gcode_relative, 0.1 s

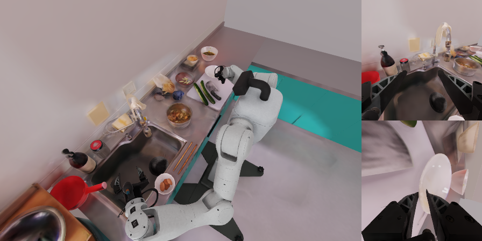R 357 -600 57, 48 -48 -73, 50 -53 68, 21. L 356 501 264, 82 -49 -29, -51 -86 1, 82. Camera 24 552 993, 31 -48 -82, -84 -54 -1

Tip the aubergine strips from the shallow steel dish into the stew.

T1 G91 G1 X-2.6 Y2.9 Z3.0 A0.0 B0.0 C0.0 S22.1
